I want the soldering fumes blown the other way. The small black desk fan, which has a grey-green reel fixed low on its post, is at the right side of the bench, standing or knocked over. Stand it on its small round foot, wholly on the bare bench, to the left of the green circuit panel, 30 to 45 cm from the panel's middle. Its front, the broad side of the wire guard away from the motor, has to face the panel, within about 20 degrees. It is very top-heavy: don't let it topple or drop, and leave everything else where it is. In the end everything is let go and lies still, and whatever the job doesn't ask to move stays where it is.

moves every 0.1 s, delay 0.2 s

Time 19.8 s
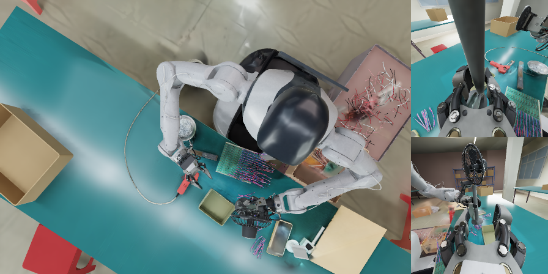C587 R506832217566468432429503429056e469828335 L542851186403511480480500598024e677833229

R492497509e493485504 L531504487500487499490
R495498506e493487501 L531505489500488498490
R498499502 L533505489500487498490
L533505489499487499490e514490523
L534507491499488499490e512492526
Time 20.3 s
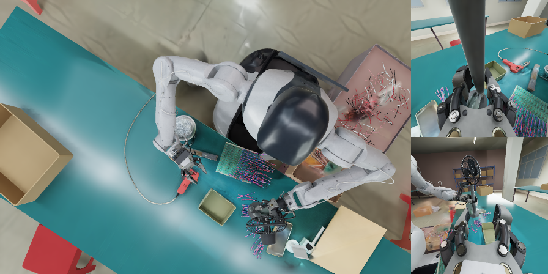C587 R501831221566468432429504430056e467822338 L558852178410512458458500591024e686826237

L536508491500487499490
L536508491500487499490
Re496494497 L535508494500488499490
Re495493497 L536510495500488499490
L536511496500488498490
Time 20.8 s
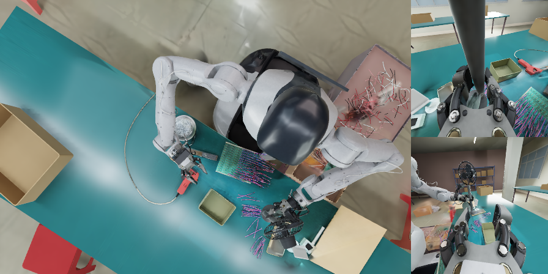C587 R501831221566468432429504430056e466822338 L575854172422512438438501578024e691821248

L523508498500492498490
L523508500500493499490e501497520
L530508499499490500490
L537513499500488499490
L525511500500493498490
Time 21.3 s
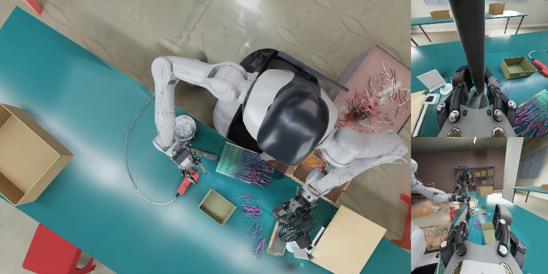C587 R502831221566468432429503429056e465820338 L590857170435512425425501566024e694818258

Re496494497 L525512500500493498490
Re496494497 L531514499500490499490
L536518500500488498490
L523513501500493498490
L520515501500495499490
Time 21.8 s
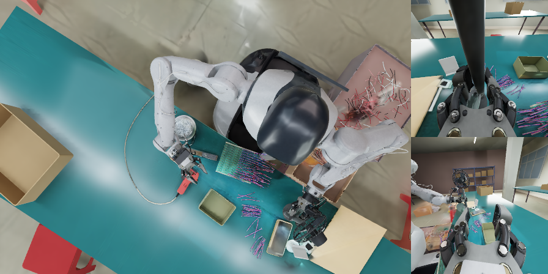C587 R501831221566468432429503429056e464819337 L605863169449512415414502552024e693817267

L522518500500494499490
L524521500501493498490
L512513502500496499490
L504513502e494507506
Re497495497 L501515502
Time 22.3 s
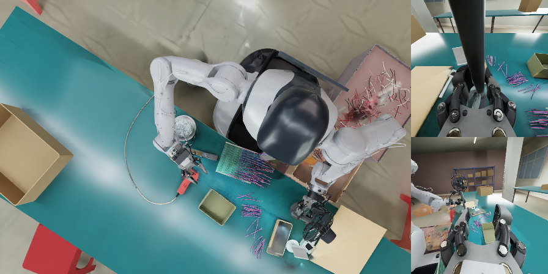C587 R502831221566468432429503429056e464818337 L616870169459513410409502541024e691818273

Re496495497 L502516501
L501513502
L499511502
L499509502
L499508502
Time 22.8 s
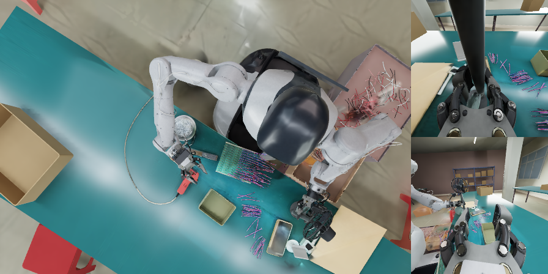C587 R501831221566468432429503430056e464817337 L617875169460512409409502540024e689821274

L499507502
L498507502
L498507502
L499507502
L499507503
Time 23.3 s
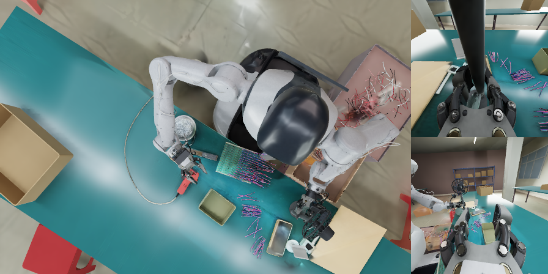C587 R502831221566468432429503429056e463817336 L617878169460512409409502540024e688823273

Re497496497 L500506503
Re497496497 L500506504
L500506504
L500506504
L501506503
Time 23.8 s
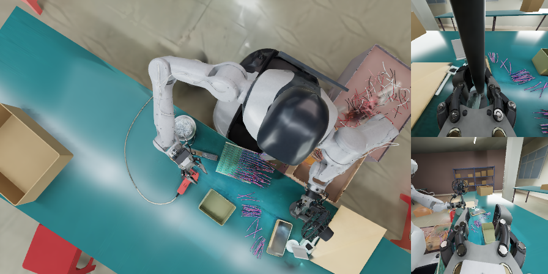C587 R501831221566468432429503430056e463816336 L617878168460511409409502541024e687823273

L501505503
L501505502
L501505502
L501504502
L501504502
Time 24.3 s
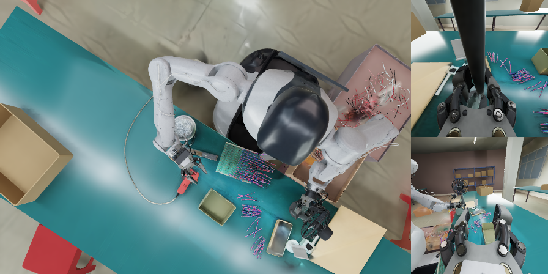C587 R502831221566468432429503429056e463816336 L617878169460511409409503541024e688823273

L501504501
L501504501
L501504502
L501504501
L501504501
L501504501
L501504501
L501502501
L501500501
L501500501501499499540
L501500500501499500540
L500498499500500500540
L499496498499500501521
L499495498498500501507
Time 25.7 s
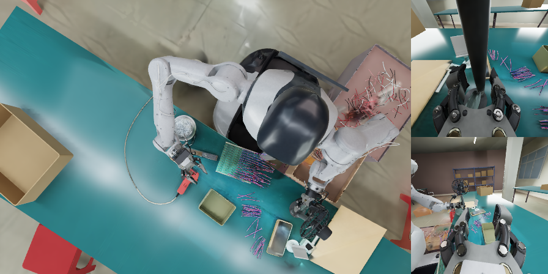C587 R502831221566468432429503429056e463816336 L617880170460514409409503540056e688823274

L499495498
L499497498
L499498499
L500498499
L502497504
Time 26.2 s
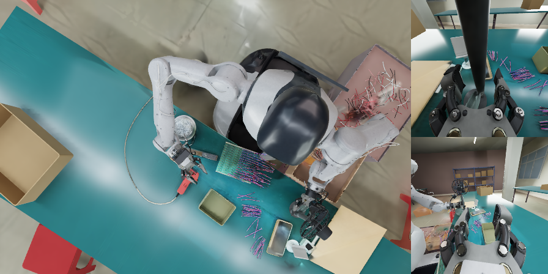C587 R502831221566468432429503429056e463816336 L617879169460513409409503540069e688823274

L504495509
L508493518
L511491523
L509495517
L507496514
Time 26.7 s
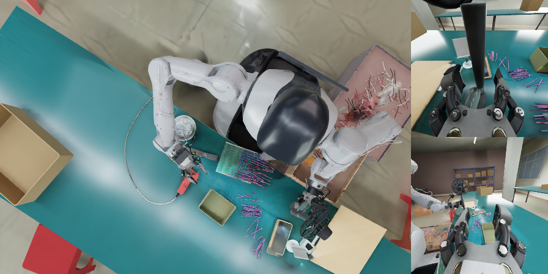C587 R502831221566468432429503429056e463816336 L619876174460512409409503541069e689819276

L507494514
L507495515
L506495512
L504497508
L503497507
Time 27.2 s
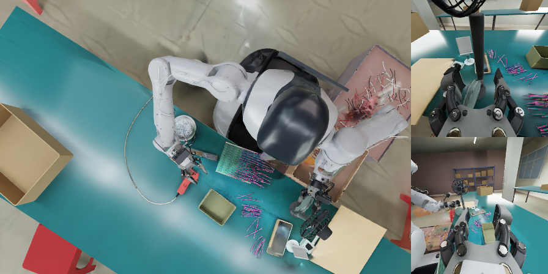C587 R502831221566468432429503429056e463816336 L622874181460512409409503540069e691812281

L502497506
L502498506
L503498506
L503498506
L502498505
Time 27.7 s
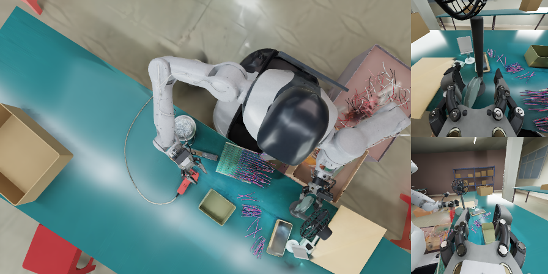C587 R502831221566468432429503430056e463816336 L624872184460512409409503540069e691809283

L501498504
L501499502
hold
hold
hold
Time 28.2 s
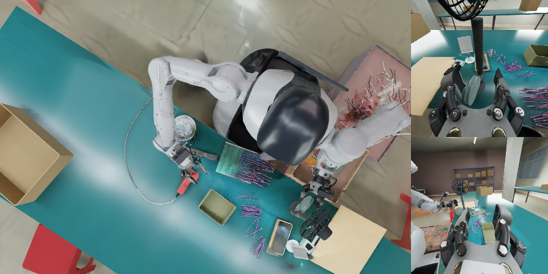C587 R501831221566468432429503430056e463816336 L624872186460512409409503541069e691807284

hold
hold
hold
hold
hold
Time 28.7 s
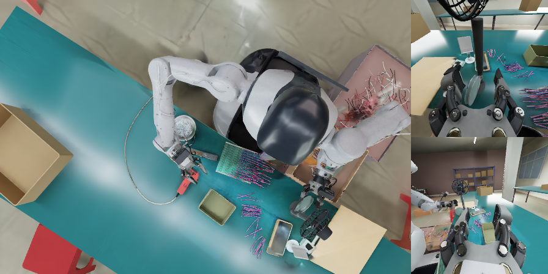C587 R501831221566468432429503430056e463816336 L624872186460512409409503541069e691807284

hold
hold
hold
hold
hold
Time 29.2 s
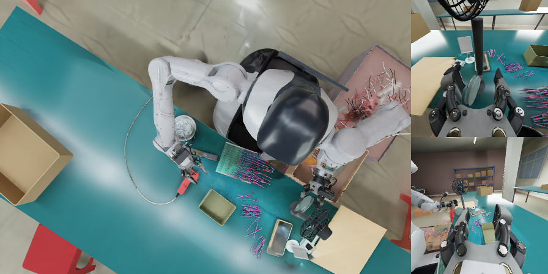C587 R501831221566468432429503430056e463816336 L624872186460512409409503541069e691807284

done
